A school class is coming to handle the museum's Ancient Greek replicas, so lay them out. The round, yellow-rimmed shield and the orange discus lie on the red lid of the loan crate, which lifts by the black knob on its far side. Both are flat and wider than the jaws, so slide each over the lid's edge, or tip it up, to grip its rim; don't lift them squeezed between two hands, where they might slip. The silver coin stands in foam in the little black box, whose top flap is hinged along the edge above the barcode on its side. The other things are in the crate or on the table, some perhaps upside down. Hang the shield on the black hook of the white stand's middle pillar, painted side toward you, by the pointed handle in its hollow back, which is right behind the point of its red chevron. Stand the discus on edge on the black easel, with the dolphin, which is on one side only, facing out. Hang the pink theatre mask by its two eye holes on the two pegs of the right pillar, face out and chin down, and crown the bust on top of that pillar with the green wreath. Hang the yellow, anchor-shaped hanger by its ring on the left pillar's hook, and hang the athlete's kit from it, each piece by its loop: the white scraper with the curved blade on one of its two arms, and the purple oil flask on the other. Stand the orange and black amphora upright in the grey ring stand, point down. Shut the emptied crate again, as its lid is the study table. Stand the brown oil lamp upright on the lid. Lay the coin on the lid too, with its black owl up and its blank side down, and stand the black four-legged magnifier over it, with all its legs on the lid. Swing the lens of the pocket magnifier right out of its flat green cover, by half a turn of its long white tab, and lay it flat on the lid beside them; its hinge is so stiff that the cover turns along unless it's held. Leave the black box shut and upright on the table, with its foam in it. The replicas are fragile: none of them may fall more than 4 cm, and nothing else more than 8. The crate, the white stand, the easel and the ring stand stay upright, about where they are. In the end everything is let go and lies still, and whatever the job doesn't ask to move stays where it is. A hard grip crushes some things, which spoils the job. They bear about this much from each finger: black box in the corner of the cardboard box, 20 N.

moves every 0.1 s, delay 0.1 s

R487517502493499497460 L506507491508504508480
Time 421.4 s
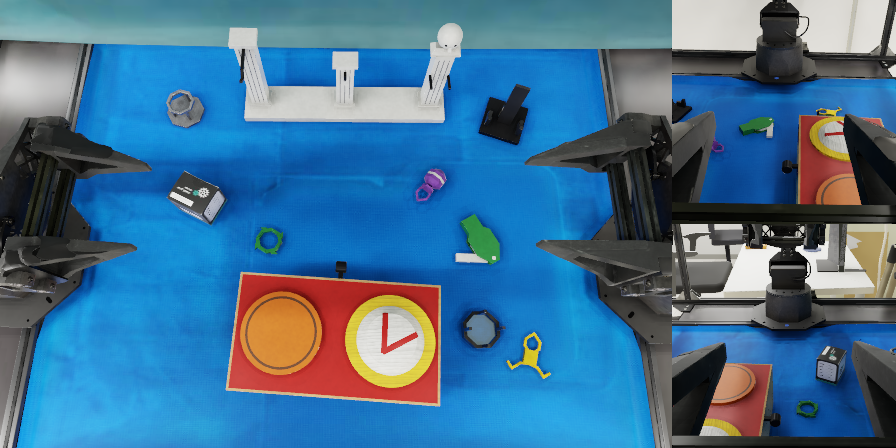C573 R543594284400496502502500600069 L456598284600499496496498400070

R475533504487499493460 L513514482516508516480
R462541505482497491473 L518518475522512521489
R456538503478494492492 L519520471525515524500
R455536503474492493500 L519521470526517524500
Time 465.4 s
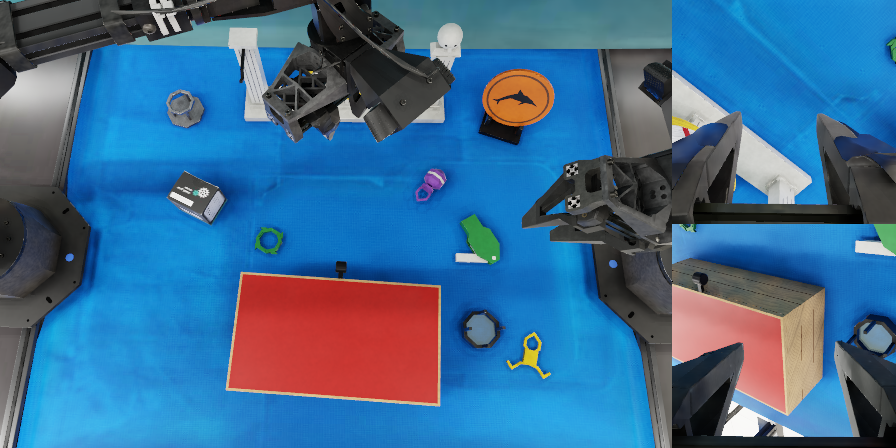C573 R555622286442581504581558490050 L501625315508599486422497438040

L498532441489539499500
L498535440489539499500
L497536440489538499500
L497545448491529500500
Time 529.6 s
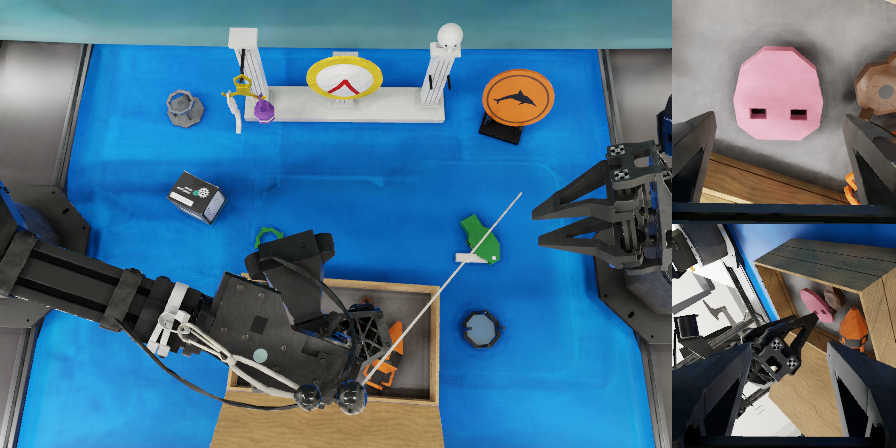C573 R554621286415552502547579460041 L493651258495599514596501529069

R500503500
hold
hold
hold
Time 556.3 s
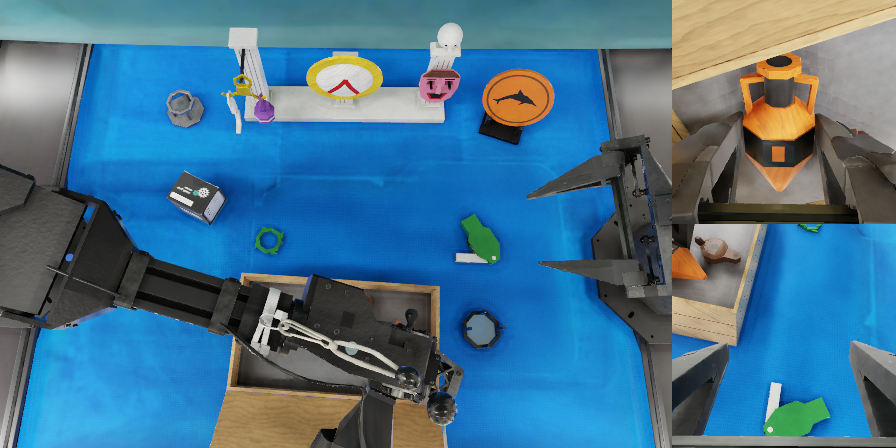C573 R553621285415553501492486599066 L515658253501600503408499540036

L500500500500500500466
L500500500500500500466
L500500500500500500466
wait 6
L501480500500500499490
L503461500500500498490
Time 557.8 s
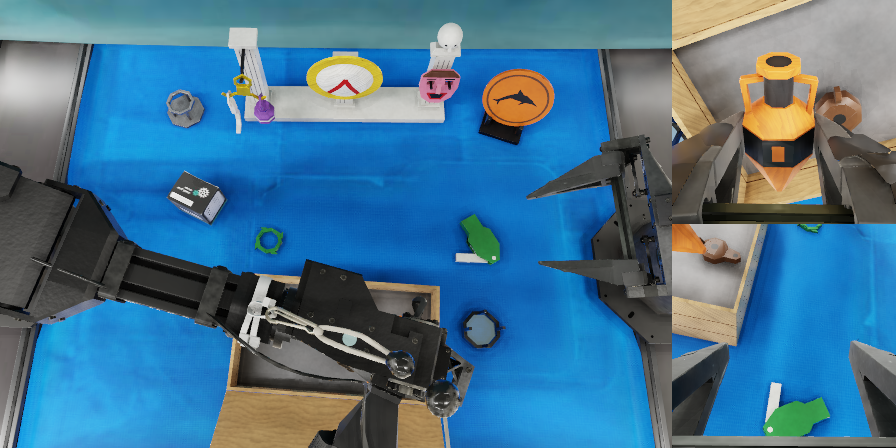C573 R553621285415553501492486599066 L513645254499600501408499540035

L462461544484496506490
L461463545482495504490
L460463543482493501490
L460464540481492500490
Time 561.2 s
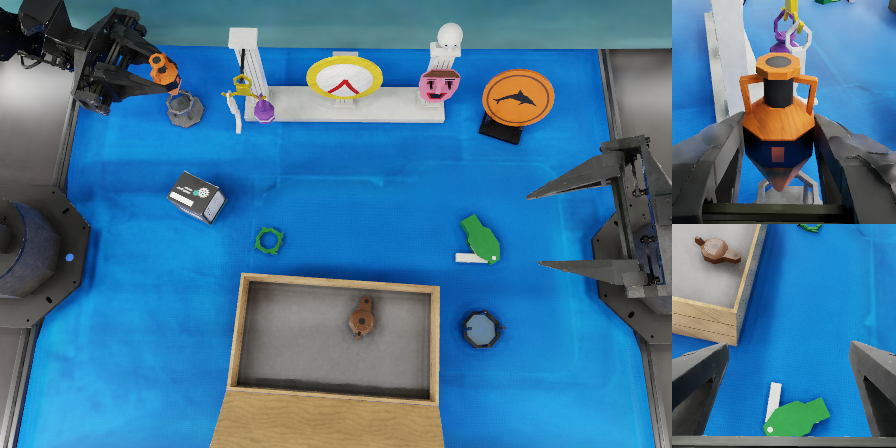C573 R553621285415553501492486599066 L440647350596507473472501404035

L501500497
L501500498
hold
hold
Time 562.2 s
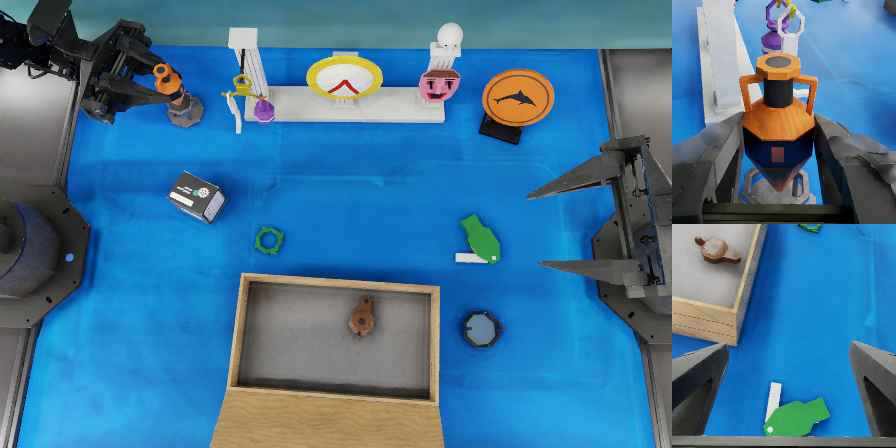C573 R553621285415553501492486599066 L440652348596505472472498404035

L500511504
L500510504
L500510504
L499506503
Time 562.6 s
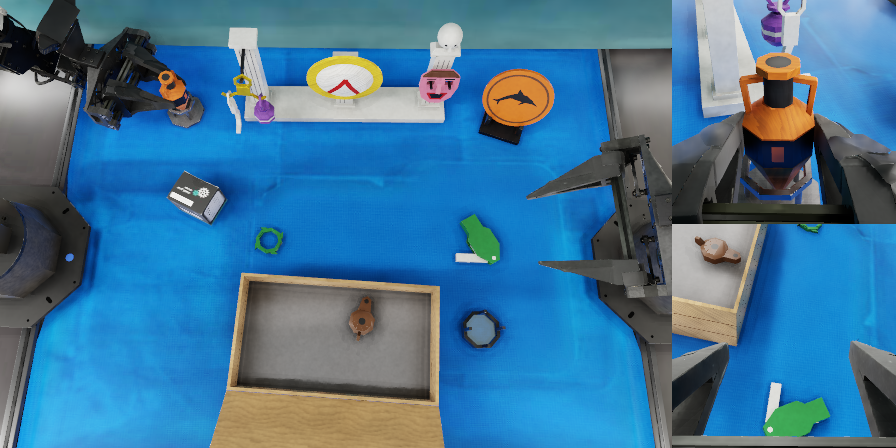C573 R553621285415553501492486599066 L440656348596505472472498404035

L499502501501499500490
hold
L499500502
hold
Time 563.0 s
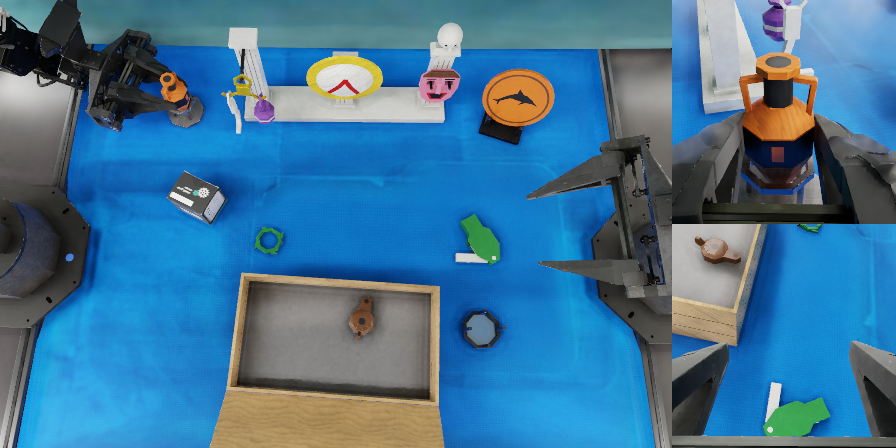C573 R553621285415553501492486599066 L440657349596505473473499404035

hold
L499500501500500501521
L499500501500500501521
L499500501501500500518
hold
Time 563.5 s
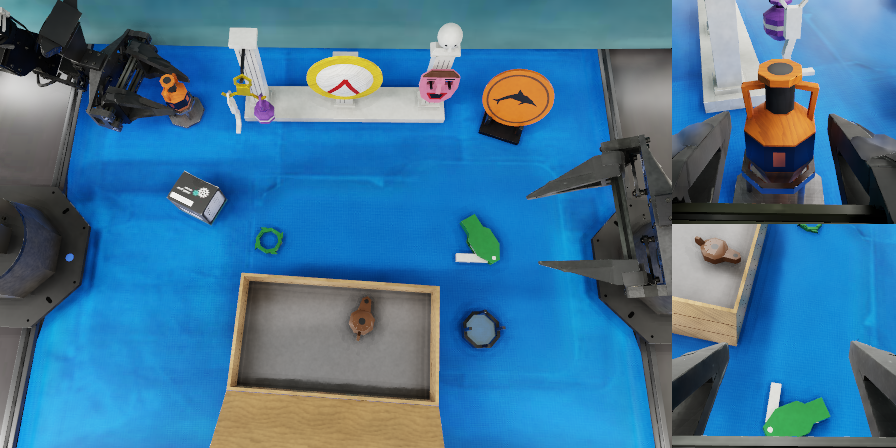C573 R553621285415553501492486599066 L440657349596505473473499404053

hold
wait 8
R484499499504494491500 L489492506
R467498500509488482500 L478484511502499501500
R451498501513482476500 L474472513
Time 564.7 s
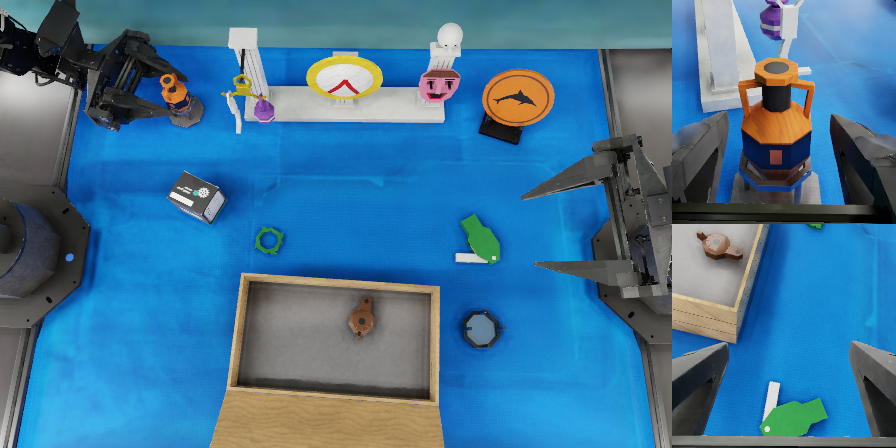C573 R550621285419559499486483597066 L439656349596506472472499404055

R442499502516478475500 L477465510
R438501502517475477500 L490459493502504504500
R436500501517473480500 L501456478503509508500
R437504500516471482500 L514458461510514515500
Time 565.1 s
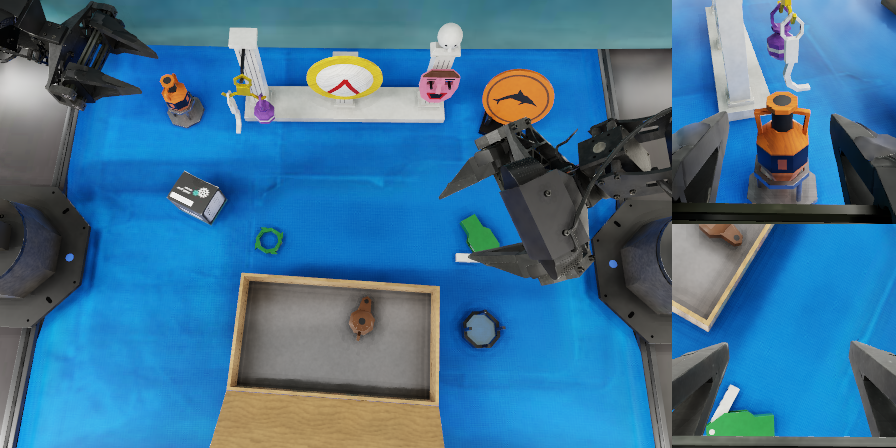C573 R529623287443582494454474585066 L432644350595510471471501404055

R437507500515470483500 L523463450517519520500
R440513501514469484500 L525469446524520522500
R442517502513468484500 L524472446527520522500
R446522503511468485500 L520475447530518520500
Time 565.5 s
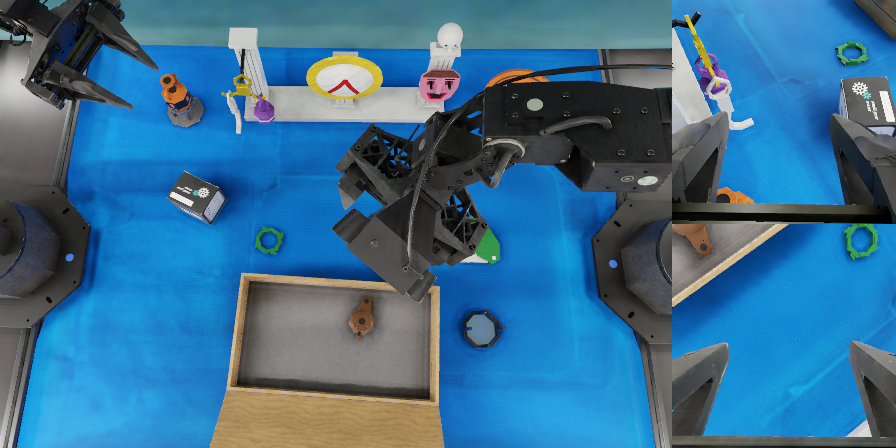C573 R507629289467594493420476556066 L439630333581539457449511414055

R449526504510469486500 L518477447532516518500
R452529505509470487500 L513482444535514515500
R454530505508471488500 L510485442536513512500
R456530504506472491500 L508490441534513506500
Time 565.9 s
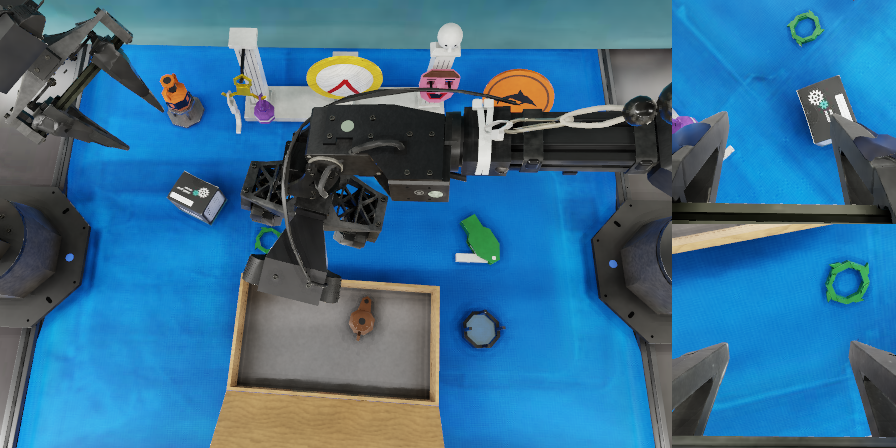C573 R488644292489599495402490519066 L444622313560572467430529435055

R457531504505472493500 L508495441531514501500
R468530502504480497500 L507503446525513496500
R480529499503487500500 L506509449521513493500
R490510498502494502500 L507506471512508495500
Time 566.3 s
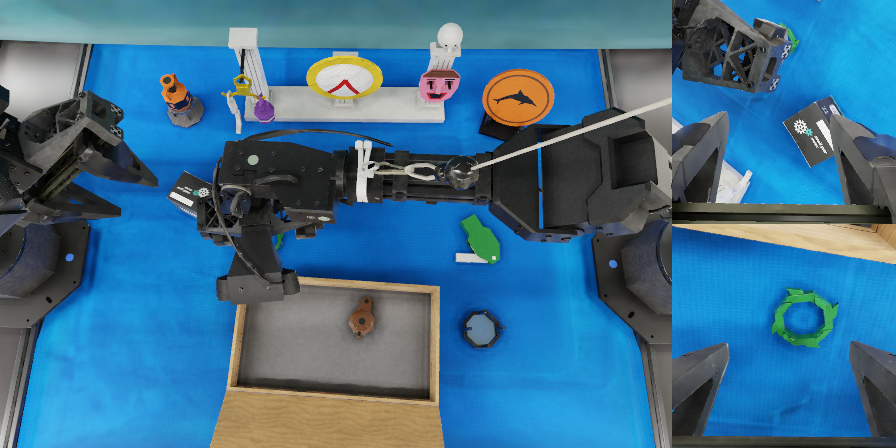C573 R476662295502600499401502490066 L445621292555582485420546461055

R495492497501497503500 L508500489505504497500
R497480496501498503500 L507499504
R497479496501498503500 L506499503
R497478496501498503500 L506499502
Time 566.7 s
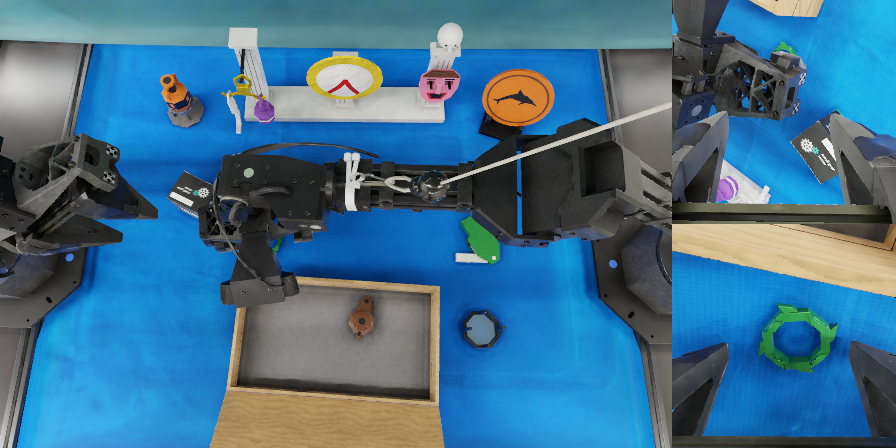C573 R475668296503600500401503487066 L446622286557582488420552471055

R497478496500498503500 L506499502
R497479495500499503500 L506499502
R496479496500499504500 L506499502
R496480496500499504500 L505499501
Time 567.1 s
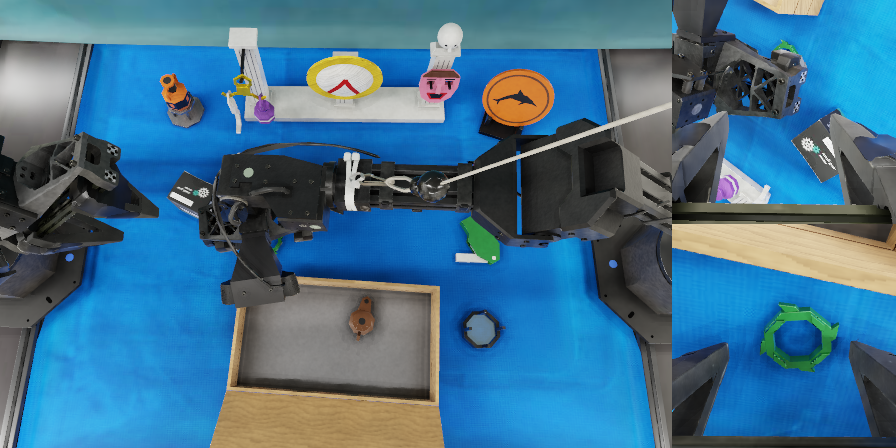C573 R475668296503600500401503487066 L446622286557582489420552470055

R496481497500499503500 L504498500
R498486498 L503497501
R499492498 L502497500
R499496500 L501498500
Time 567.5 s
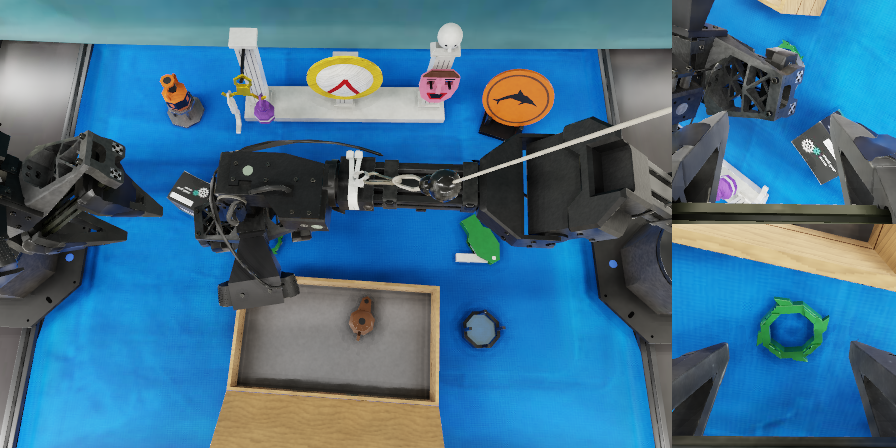C573 R474664295501600500401501486066 L447622287557582489420551469055

hold
hold
hold
R501512498
R504525496500501499500
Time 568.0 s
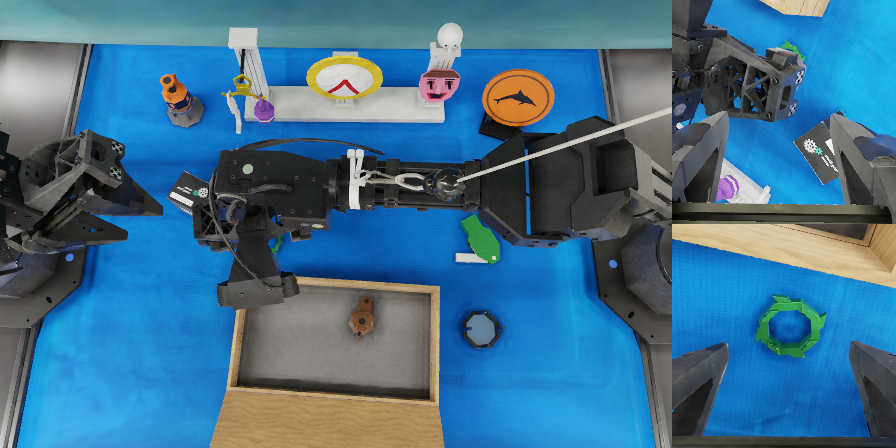C573 R474663295500600500401500486066 L447622287557581489420551469055

R504526495
R504521496
R504518498
R504519499
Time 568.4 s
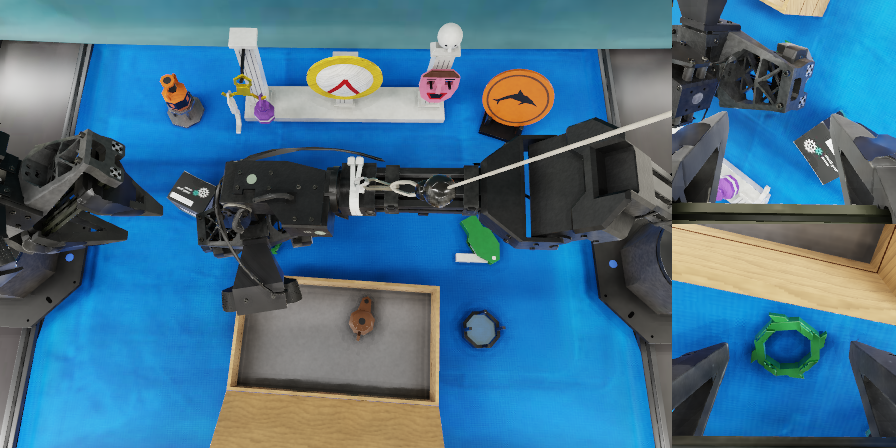C573 R474668294499600500401499485066 L447622287557581489420551469055

R502513501
R501509503500502499500
R502510503
R502511502
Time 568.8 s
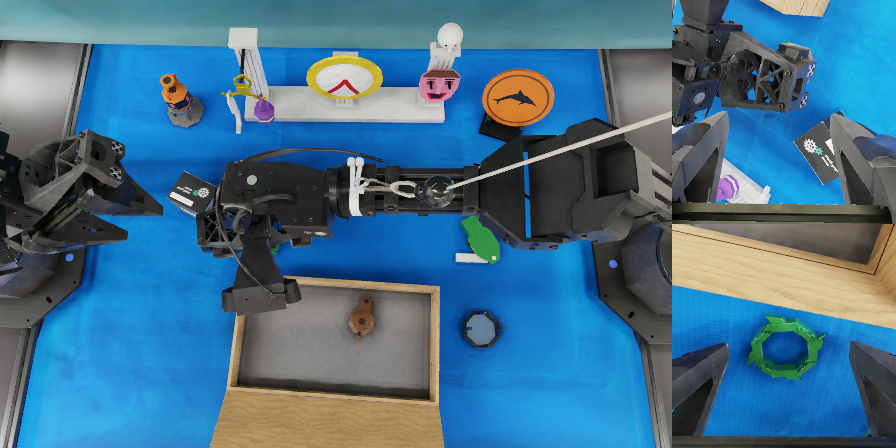C573 R473668294498600500401498486066 L447622287557581489420551469055

R503511502
R504510502
R503510502
R504511502
R504510502
R504510501
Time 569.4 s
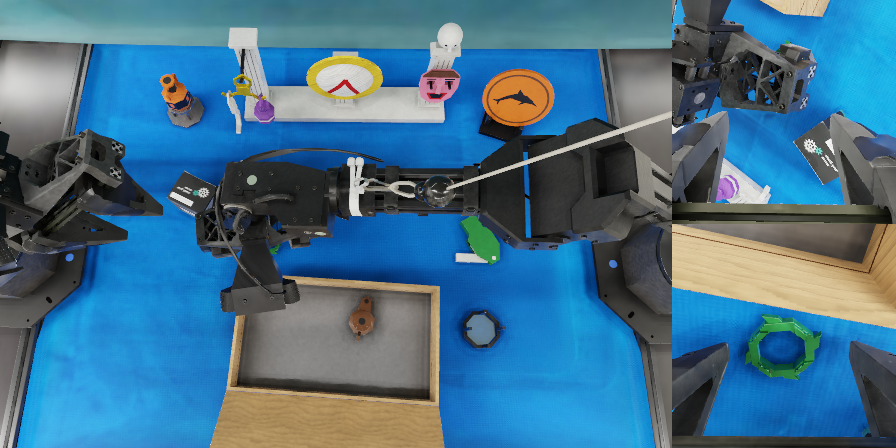C573 R473668294498600500401498486066 L447622287557581489420551469055

R502507501
R501504501
hold
hold
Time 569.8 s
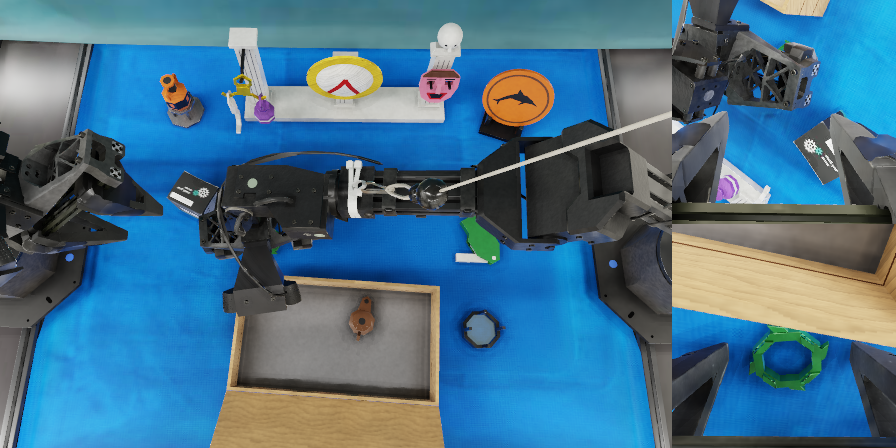C573 R474670294499600500401499487066 L447622287557581489420551469055

hold
hold
R500500501500500500460
R500500500500500500460
R500500500500500500460
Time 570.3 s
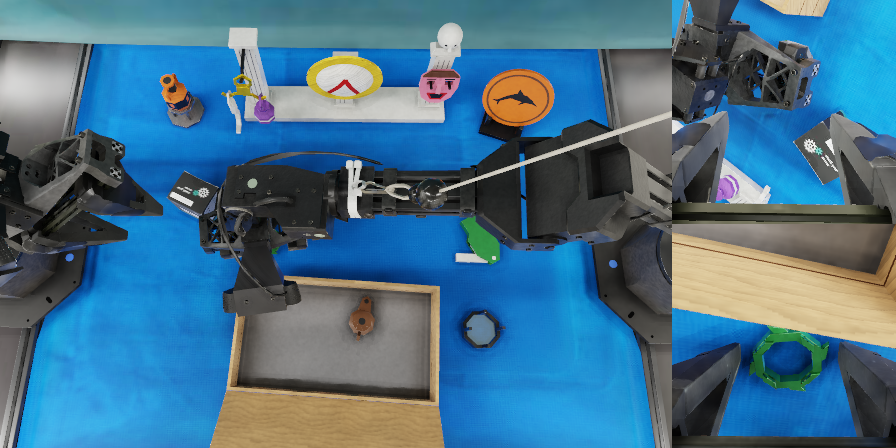C573 R474670294500600500401500487047 L447622287557581489420551469055

R500500500500500500460
R500500500500500500460
R500500500500500500460
hold
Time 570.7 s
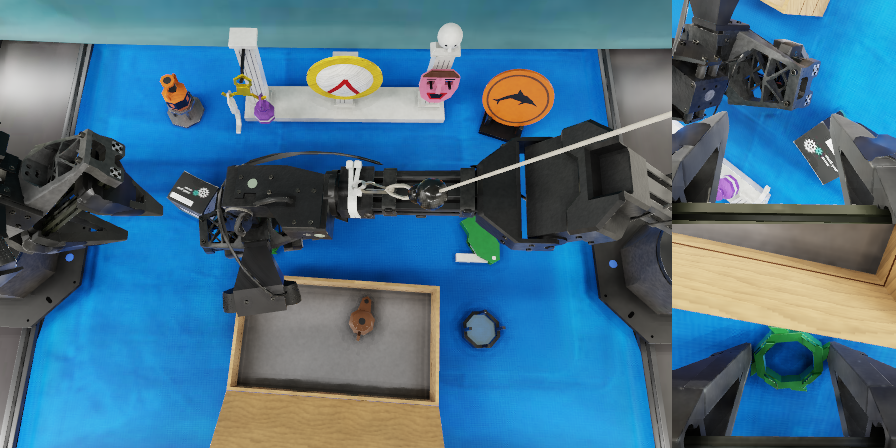C573 R474670294500600500401500487041 L447622287557581489420551469055

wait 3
R500480503500500501490
R500460506501501502490
R514454518501506501490
R527452527500510501490
R538454537500514501490
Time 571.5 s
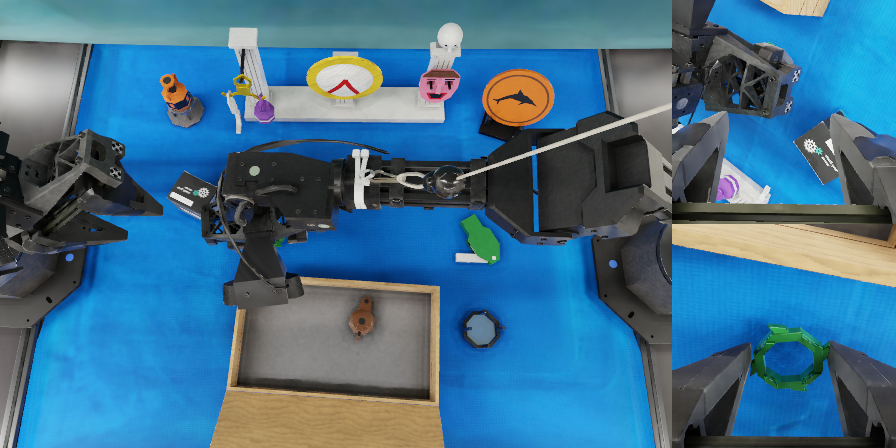C573 R478663296502600500400502490041 L447622287557581489420551469055

R541457542500516502490
R541457541500516503490
R542459539500515502490
R542460538500515502490
